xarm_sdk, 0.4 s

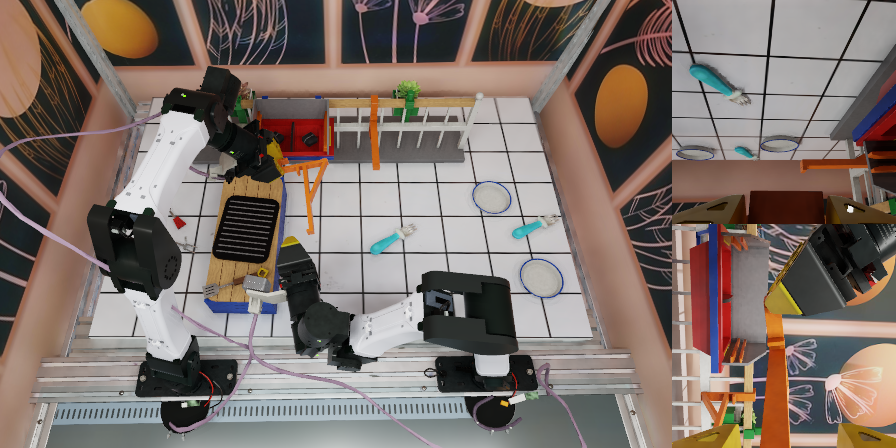R 192 77 217, 98 20 6, -8 7 99, 37. L 376 113 219, 10 -61 -79, 99 10 4, 26. Camera -164 1 945, 48 0 -88, -1 -100 0
right.set_servo_cartesian([192.0, 76.9, 216.6, 86.3, 4.7, 101.5])
right.set_gripper_position(336)
left.set_servo_cartesian([375.8, 113.3, 218.8, 176.9, 37.9, 94.0])
left.set_gripper_position(237)

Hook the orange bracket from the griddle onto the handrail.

right.set_servo_cartesian([208.5, 60.9, 204.5, 87.1, 7.8, 95.8])
right.set_gripper_position(331)
left.set_gripper_position(118)
